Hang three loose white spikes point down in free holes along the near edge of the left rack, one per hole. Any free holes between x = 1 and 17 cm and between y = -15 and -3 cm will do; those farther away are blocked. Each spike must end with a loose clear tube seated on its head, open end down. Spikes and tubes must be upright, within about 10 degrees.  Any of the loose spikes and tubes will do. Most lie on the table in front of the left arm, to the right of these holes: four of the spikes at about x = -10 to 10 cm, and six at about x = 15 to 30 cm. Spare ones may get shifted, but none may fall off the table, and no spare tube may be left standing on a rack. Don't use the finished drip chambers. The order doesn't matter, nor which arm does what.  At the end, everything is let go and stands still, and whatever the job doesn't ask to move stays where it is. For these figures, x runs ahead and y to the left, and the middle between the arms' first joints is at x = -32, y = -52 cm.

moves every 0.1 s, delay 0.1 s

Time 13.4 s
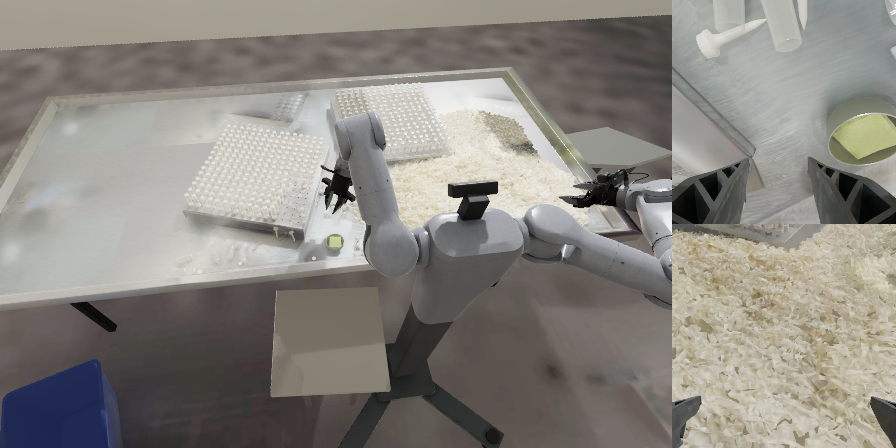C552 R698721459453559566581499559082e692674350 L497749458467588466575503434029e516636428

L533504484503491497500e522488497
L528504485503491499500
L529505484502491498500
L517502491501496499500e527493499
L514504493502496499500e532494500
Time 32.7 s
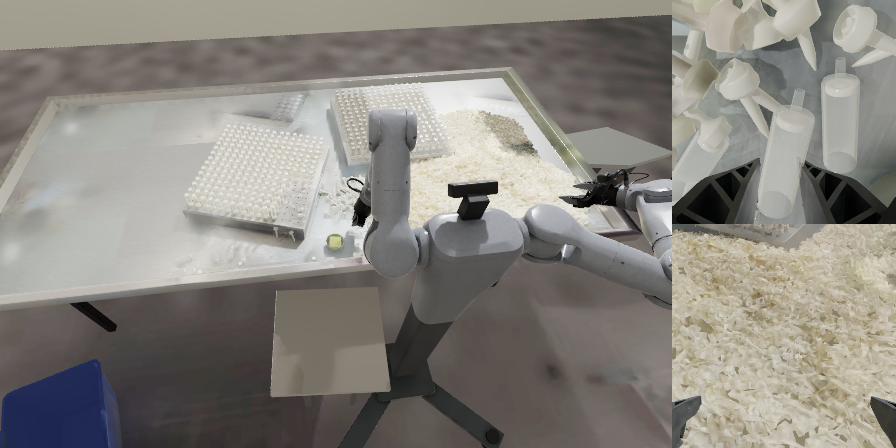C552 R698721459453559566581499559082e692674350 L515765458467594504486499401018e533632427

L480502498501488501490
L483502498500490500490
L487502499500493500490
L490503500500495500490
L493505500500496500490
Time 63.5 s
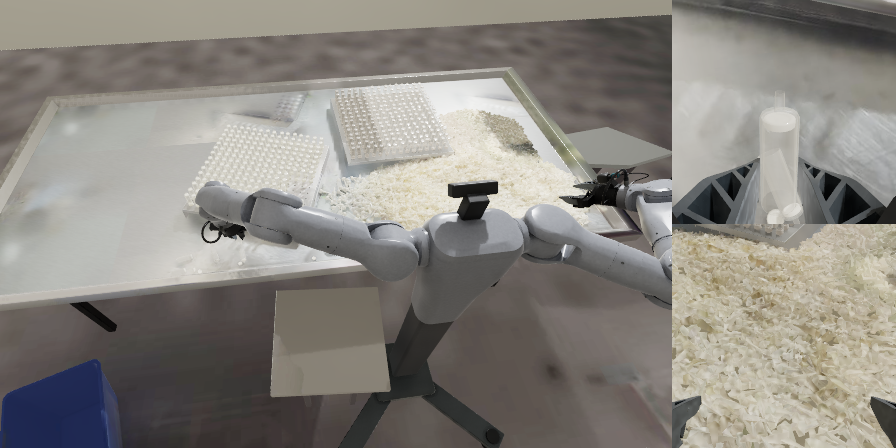C552 R698721459453559566581499559082e692674350 L419754433504598520600497496018e467651377

L531486517520502498490
L530487514519502498490
L530488513518502498490
L530490513517502498490
L530490514518502498490
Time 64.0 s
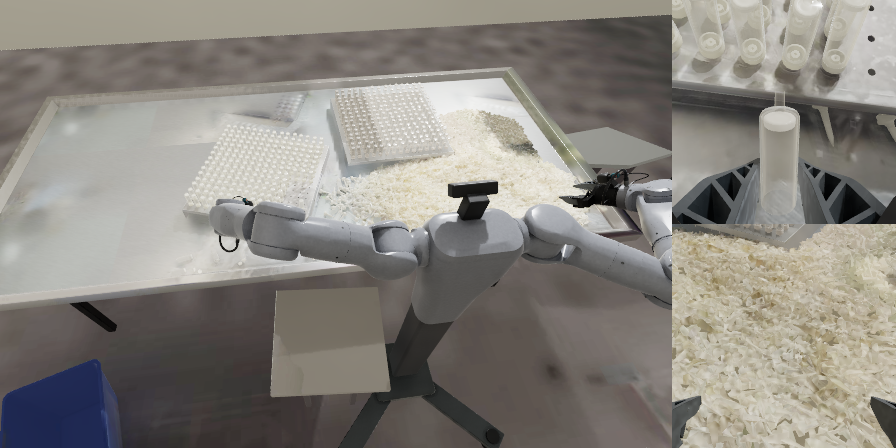C552 R698721459453559566581499559082e692674350 L435748440509585551599495491018e470644363

L530491515518501498490
L530493515518501498490
L530493516518502498490
L530494516518502498490
L530496518518502498490
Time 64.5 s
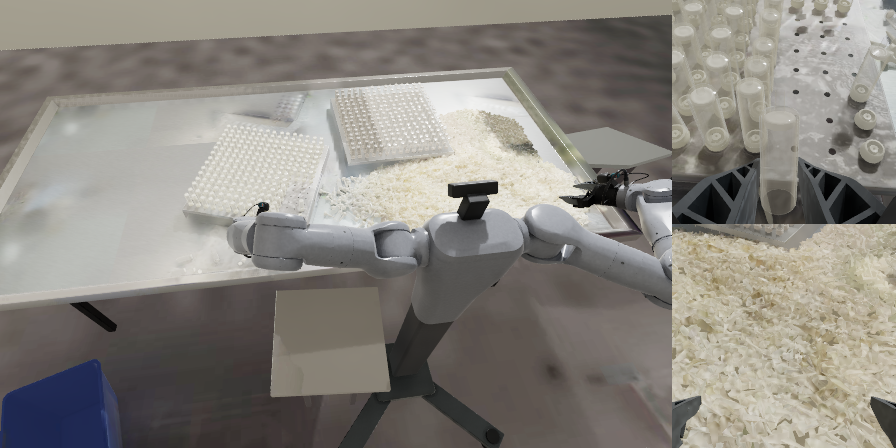C552 R698721459453559566581499559082e692674350 L449743449513564576599497486018e471645357

L531498519517502497490
L530500520518502497490
L528501518517502497490
L519503511510501498490
L515503510510501498490
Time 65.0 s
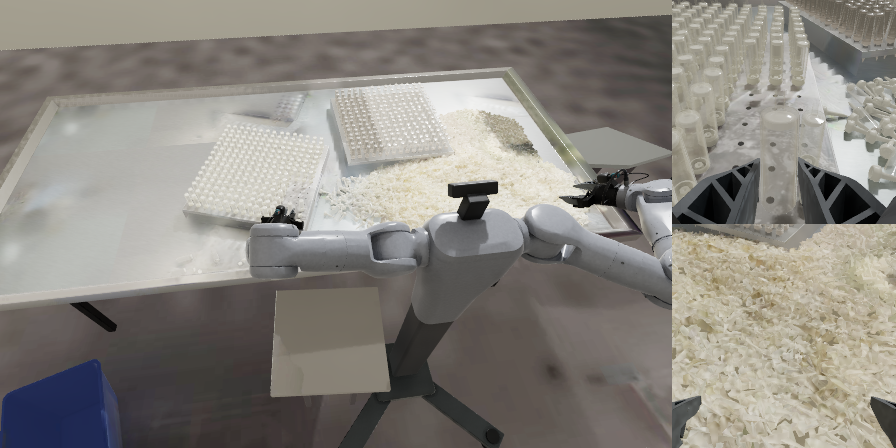C552 R698721459453559566581499559082e692674350 L462742457517539591598498482018e468653357

L514503511513501498490
L513506509510501498490
L509507507508501499490
L505507505508500499490
L504509503506500499490
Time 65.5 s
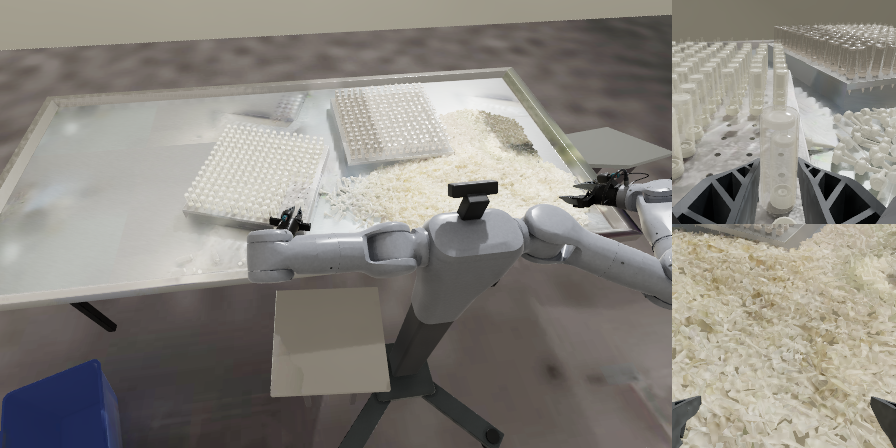C552 R698721459453559566581499559082e692674350 L468744462520520596598500480018e464663360

L503507502504500499490
L502505502
L501506501
L500505501
L500505500
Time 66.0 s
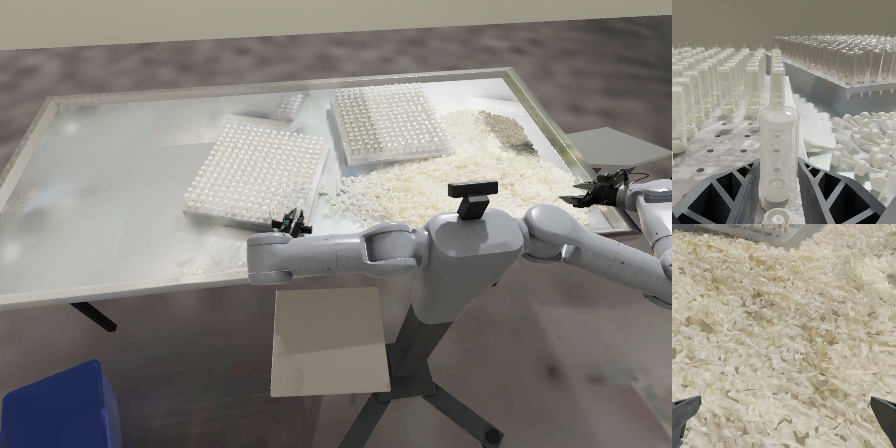C552 R698721459453559566581499559082e692674350 L469747462520515597598500480018e463668362

L500504500
L501503501
L501500501
hold
hold
